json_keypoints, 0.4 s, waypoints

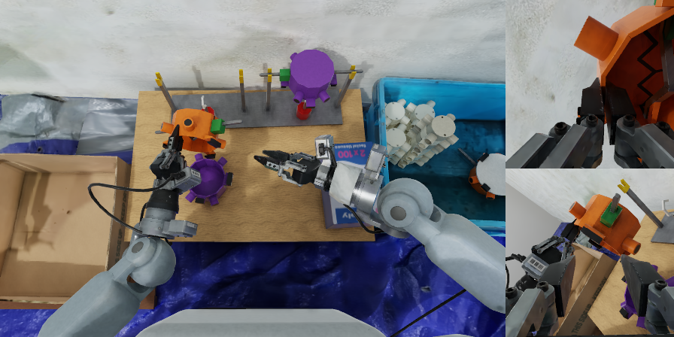R 384 -11 465, 41 88 -25, 53 -45 -72, 41. L 457 180 443, 99 -13 1, -6 -50 -87, 4. Camera 143 1 1184, 28 1 -96, 0 -100 -2
{"right": {"points": [335.0, -116.7, 495.4, 367.7, 2.4, 487.4, 400.0, -25.1, 443.5]}, "left": {"points": [337.8, 195.3, 442.3, 456.2, 174.2, 432.9, 457.5, 186.0, 453.2]}}

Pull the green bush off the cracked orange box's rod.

{"right": {"points": [409.4, -49.4, 598.9, 411.0, 57.4, 536.0, 465.6, 30.5, 522.7]}, "left": {"points": [339.6, 200.2, 444.1, 459.9, 195.0, 445.1, 458.3, 200.1, 464.4]}}
